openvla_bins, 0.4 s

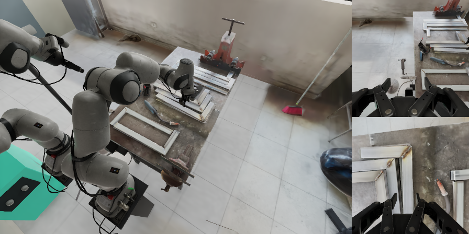R 73 -101 1112, 5 57 82, -58 69 -44, 55. L -549 -268 862, 25 13 96, 87 40 -28, 89. Camera 971, 0 -56 -83

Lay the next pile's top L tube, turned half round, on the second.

131 126 128 129 129 128 156 128 128 128 128 128 128 255
